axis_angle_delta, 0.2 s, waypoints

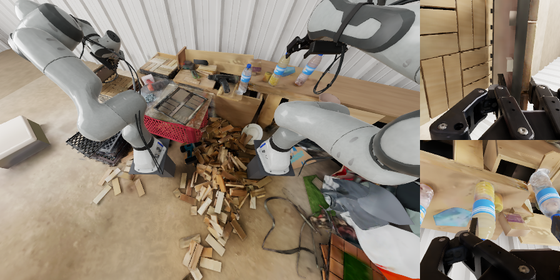R 350 -422 393, 47 1 -88, 0 100 1, 88. L 669 858 174, 24 74 -63, 20 60 77, 27. Camera -320 2 718, 49 1 -87, 1 -100 0

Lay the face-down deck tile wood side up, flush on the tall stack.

right position: -0.1 -1.9 0.8; rotation: 0.37 -0.08 -0.93 1.5
left position: 0.9 1.2 -0.5; rotation: 0.92 -0.38 -0.05 4.1; gripper: 0.0
